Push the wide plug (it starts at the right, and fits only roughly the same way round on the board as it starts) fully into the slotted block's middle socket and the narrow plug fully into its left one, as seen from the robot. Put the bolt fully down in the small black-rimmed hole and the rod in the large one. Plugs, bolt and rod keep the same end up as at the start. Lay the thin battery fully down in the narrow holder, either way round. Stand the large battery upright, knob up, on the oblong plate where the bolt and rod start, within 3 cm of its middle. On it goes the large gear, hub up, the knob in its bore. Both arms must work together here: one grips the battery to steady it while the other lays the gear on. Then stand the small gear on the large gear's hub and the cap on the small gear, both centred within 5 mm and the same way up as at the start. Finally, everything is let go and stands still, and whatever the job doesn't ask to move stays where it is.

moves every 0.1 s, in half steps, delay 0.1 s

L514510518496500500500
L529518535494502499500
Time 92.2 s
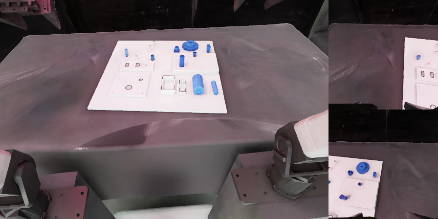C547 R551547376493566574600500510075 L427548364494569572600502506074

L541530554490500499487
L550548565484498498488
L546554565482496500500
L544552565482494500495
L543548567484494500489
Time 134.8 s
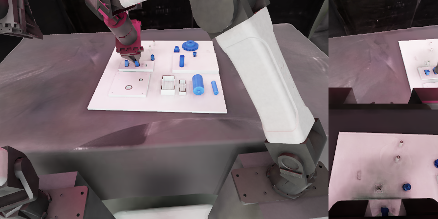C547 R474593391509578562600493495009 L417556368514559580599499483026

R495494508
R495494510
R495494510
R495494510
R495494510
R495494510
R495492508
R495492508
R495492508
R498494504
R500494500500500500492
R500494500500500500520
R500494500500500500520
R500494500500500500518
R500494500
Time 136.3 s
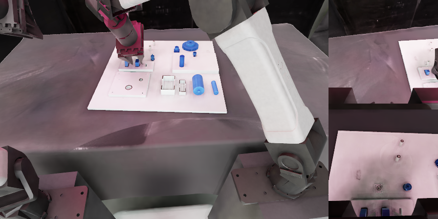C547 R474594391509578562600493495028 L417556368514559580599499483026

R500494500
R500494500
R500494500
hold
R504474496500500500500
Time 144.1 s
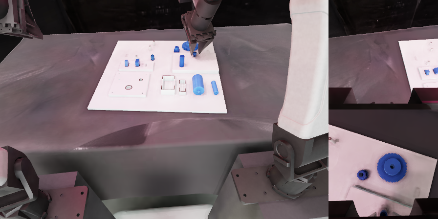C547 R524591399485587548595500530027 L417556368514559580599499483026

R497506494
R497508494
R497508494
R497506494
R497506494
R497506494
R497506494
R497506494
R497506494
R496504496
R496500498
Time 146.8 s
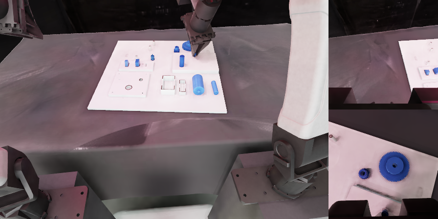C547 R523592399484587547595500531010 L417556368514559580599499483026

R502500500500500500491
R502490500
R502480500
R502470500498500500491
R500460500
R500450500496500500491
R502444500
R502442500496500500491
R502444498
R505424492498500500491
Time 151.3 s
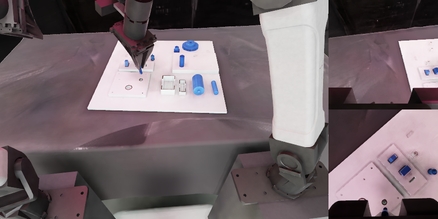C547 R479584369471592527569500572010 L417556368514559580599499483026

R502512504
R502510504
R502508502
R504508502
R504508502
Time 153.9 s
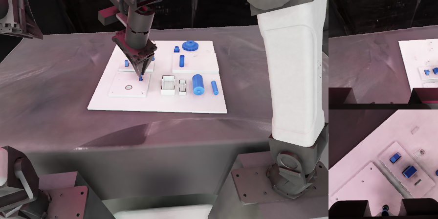C547 R479590369469591526569502572010 L417556368514559580599499483026

R504502498
R504502496
R504498496
R504498496
R504498496
R504498496
R504498496
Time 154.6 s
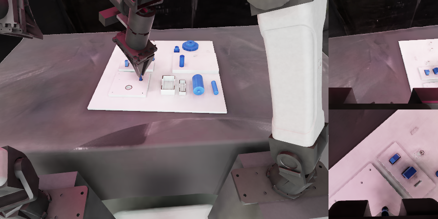C547 R479591369469591527569502572010 L417556368514559580599499483026

R504496496
R504496496
R504496496
R504496496
R504496496
R504496496
R502498496
R502502498
R500504500
R500506502
R498508502
R496510504
R496510504
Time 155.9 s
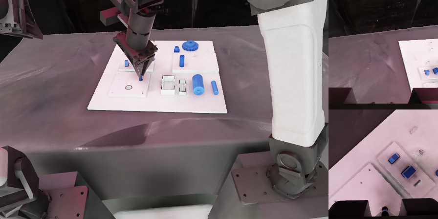C547 R479591369469591527570503571010 L417556368514559580599499483026

R496510504
R496510504
R498510504
R498510504
R498504504
R498502504
R498502504
R498502504
R498502504
R498502504
R498502504
R498502504
R498500504
R498500504
R498500504
R500498502
R500494500
R500494500500500500519
R500494500500500500519
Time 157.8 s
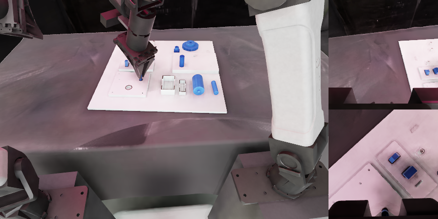C547 R479592369469591526570504571010 L417556368514559580599499483026

R500494500500500500518
R500490500
R500488500
R500488500
R500488500
R500462500504500504500
R500438500506500505500
R500396500509500509500
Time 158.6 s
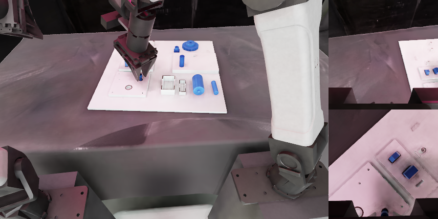C547 R479593369470592525570504571028 L417556368514559580599499483026

R498354502513500511500
R531342511517508514500
R564348519517518514500
R595386518513524507500
R607424519508526503500
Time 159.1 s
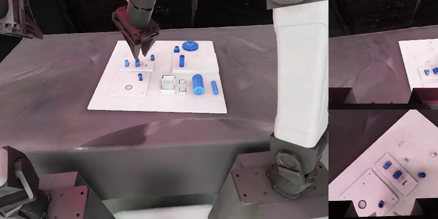C547 R482575373465588533573503568028 L417556368514559580599499483026

R601454512504526498500
R600470504502524496500
R600470502502524496500
R602464506504526496500
R595476512506524497500
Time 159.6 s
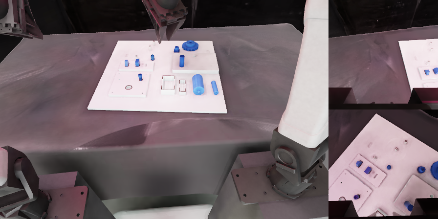C547 R499568379469586541583504555028 L417556368514559580599499483026

R587492513506524497500
R560500502505516494500
R532512505504508496500
R511512509508504499500
R505518513508502499500
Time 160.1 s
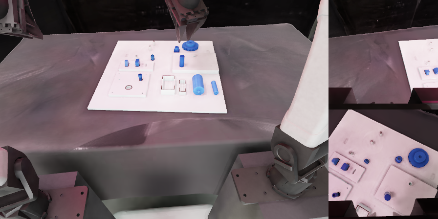C547 R512570381476587542589503546028 L417556368514559580599499483026

R501518512506502499500
R501516514508502499500
R501518514506502499500
R501524510
R501524510
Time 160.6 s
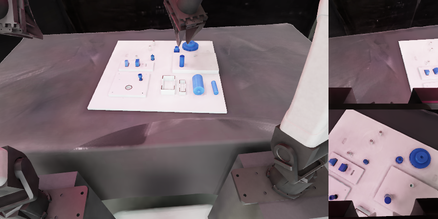C547 R511574382476587543589503546028 L417556368514559580599499483026

R503524510
R503522510502502496500
R503518510
R503512508
R503504508
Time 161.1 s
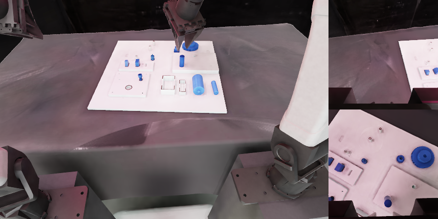C547 R511577383476588541589503546028 L417556368514559580599499483026

R503500508506502499500
R503500506506502499500
R503500506506502499500
R503502506506502499500
R506502505
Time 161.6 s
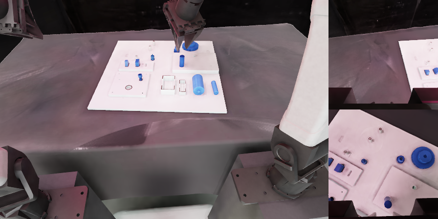C547 R511577383476588542589503546028 L417556368514559580599499483026

R506502505
R506502503
R506500505
R506500505
R506500505
R506500505
R507512507
R507522509
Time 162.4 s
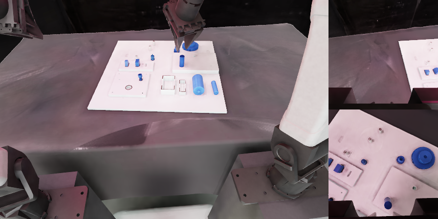C547 R511578383476587542589502546028 L417556368514559580599499483026

R509532511
R511534513
R509528515
R507522513
R505516513
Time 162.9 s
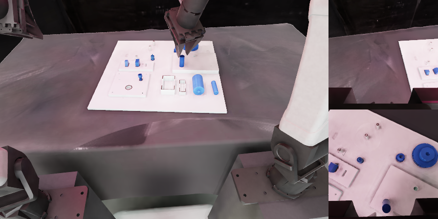C547 R511583384476588542589502545028 L417556368514559580599499483026

R505514511
R505514509
R505516507
R508516505
R508516505
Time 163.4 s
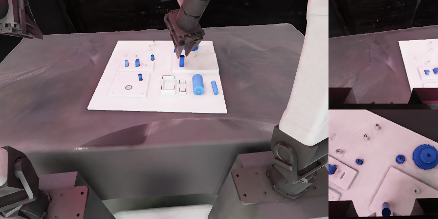C547 R511585384476587543589502545028 L417556368514559580599499483026

R508516505
R504516504
R502516504
R504514502
R504510502
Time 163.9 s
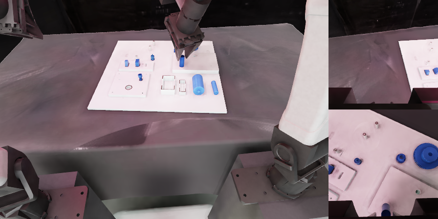C547 R511587385476587543589502545028 L417556368514559580599499483026

R504508502
R504506502
R504506502
R504506502
R504506502
R504506502
R504506500
R504506502
R504506502
R504506502
R504506502
R504502502502500496472
R504500500502500496472
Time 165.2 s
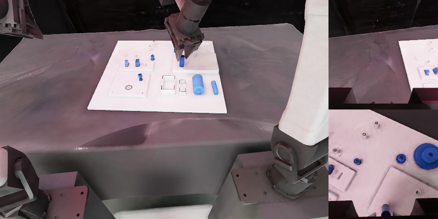C547 R511587385476587544590502545022 L417556368514559580599499483026

R504500500500500496486
R504500500500500496488
R504500500500500496488
R504500500500500496488
R504500500
R504500500
R504500500
R506500501
R506500501
R506500501
R506500501
R506500501
R506500501
R504490500
R504478500
R502468500
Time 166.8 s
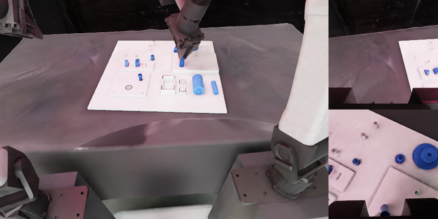C547 R511587385477587544590501544013 L417556368514559580599499483026

R502458500498500498490
R502452500
R500450500496500500490
R498450498
R496450496
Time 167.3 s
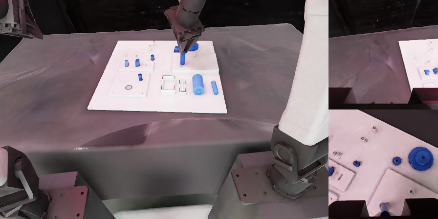C547 R512582386480587544590499544013 L417556368514559580599499483026

R495432485497498506490
R496408479501496510490
R473406467503490510490
R449406453503482510490
R439412446501480510490
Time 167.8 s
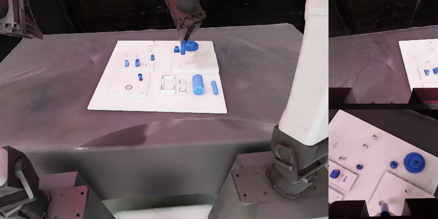C547 R511573386480587545590498544013 L417556368514559580599499483026

R424430436499474508490
R422450434495474506490
R421466432493472505490
R439472446493480505490
R439480452492480503490
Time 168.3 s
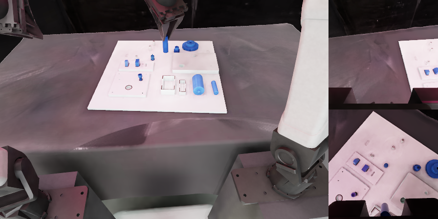C547 R497566377473587541581498558013 L417556368514559580599499483026

R435488449490478501490
R423494444488476501490
R437496447490478501490
R437498447488478501490
R435498447488476501490
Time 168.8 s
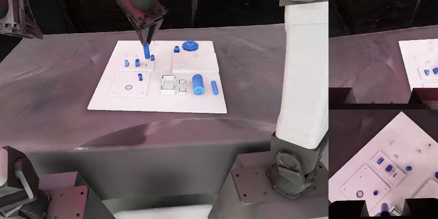C547 R484567370470589534573498569013 L417556368514559580599499483026

R423498444488474501490
R429516445488476501490
R445530450488482503490
R467528466488488503490
R478530480489494505490
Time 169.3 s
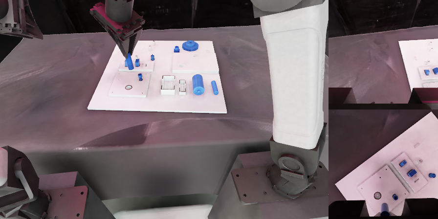C547 R473571363470591528563497577013 L417556368514559580599499483026

R481532486491496507490
R483534488493496509490
R481532490495496510490
R479522494495496512490
R476512496497496512490
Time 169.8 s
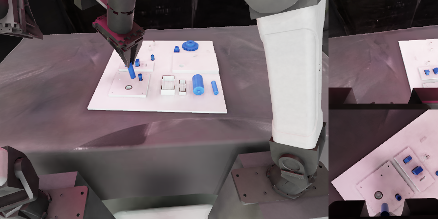C547 R474577362472593525563497578013 L417556368514559580599499483026

R476508496497496514490
R479510492495496512490
R481512490495496512490
R481510490495496512490
R481512490495496512490
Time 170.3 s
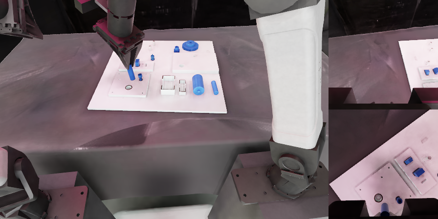C547 R473579362472592526563497578013 L417556368514559580599499483026

R481510492495496510490
R481508492495496512490
R481506492495496512490
R481506490495496510490
R481502490495496510490
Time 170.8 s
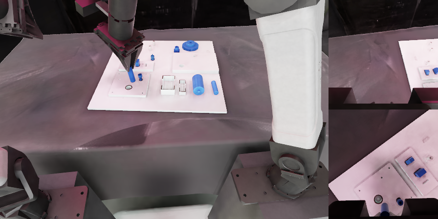C547 R473580362471592526563497578013 L417556368514559580599499483026

R483502490495496510490
R481502490495496510490
R481502490495496510490
R481502490493496511490
R481502490495496512490
R481502490495496510490
R483502490495496510490
R483502488493496509490
R483502488493496509490
R483502488493496509490
R480506484495496510490
R476512479497494508490
R474516477497494508490
